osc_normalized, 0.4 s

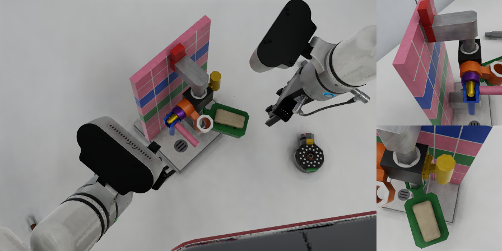R 373 -140 154, 22 17 -96, 74 -67 5, 29. L 317 76 172, 57 -39 -73, -70 -69 -18, 0. Camera 100 55 831, 35 -6 -93, -16 -99 0

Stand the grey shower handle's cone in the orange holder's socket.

[0.024, -0.121, -0.084, 0.027, -0.036, -0.081, 0.08, 0.000, 0.000, 0.000, 0.000, 0.000, 0.000, 1.00]
